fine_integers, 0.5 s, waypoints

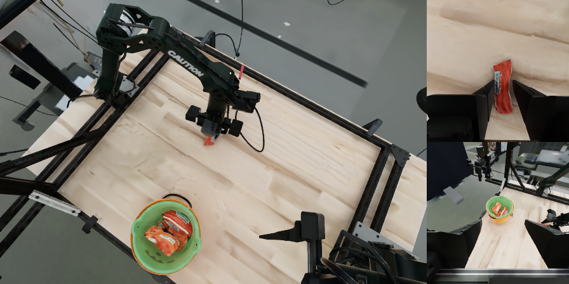R -154 -148 327, -36 72 -60, 89 45 -1, 79. L 74 105 12, -38 -8 -92, -23 97 1, 28. Camera -119 -28 703, 24 16 -96, 54 -84 0
-15352,-14756,32659,-12001,-19376,-5953,7889,7413,10482,1218,3186,-27299,548,2847

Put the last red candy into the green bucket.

-15366,-14760,32671,-12008,-19375,-5940,7980,7015,10437,4220,4337,-27300,830,0
